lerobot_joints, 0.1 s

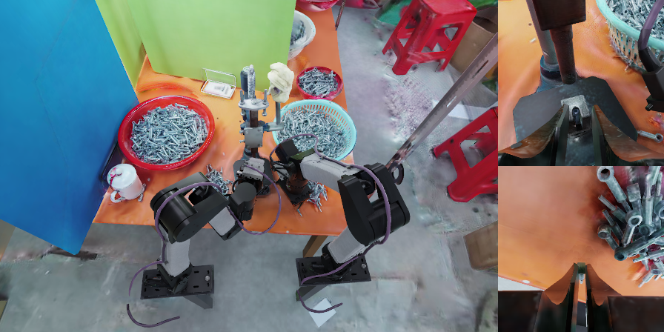R joints 21 89 47 -43 -1 -5, 208 -151 26, 7 4 -100, 44 -90 0, 6. L joints -52 107 25 77 -35 -1, 321 -24 90, 95 -29 -8, -29 -96 -3, 21. Camera -154 24 894, 52 -3 -85, -7 -100 -1
{"right_j1.pos": 21.3, "right_j2.pos": 89.5, "right_j3.pos": 46.8, "right_j4.pos": -42.9, "right_j5.pos": -0.6, "right_j6.pos": -4.6, "right_grip.pos": 7, "left_j1.pos": -52.0, "left_j2.pos": 107.2, "left_j3.pos": 24.5, "left_j4.pos": 76.7, "left_j5.pos": -34.9, "left_j6.pos": -1.4, "left_grip.pos": 24}

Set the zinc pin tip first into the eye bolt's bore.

{"right_j1.pos": 19.0, "right_j2.pos": 77.5, "right_j3.pos": 40.7, "right_j4.pos": -28.7, "right_j5.pos": -5.2, "right_j6.pos": 0.8, "right_grip.pos": 0, "left_j1.pos": -43.4, "left_j2.pos": 96.7, "left_j3.pos": 18.5, "left_j4.pos": 72.3, "left_j5.pos": -9.4, "left_j6.pos": -0.4, "left_grip.pos": 25}
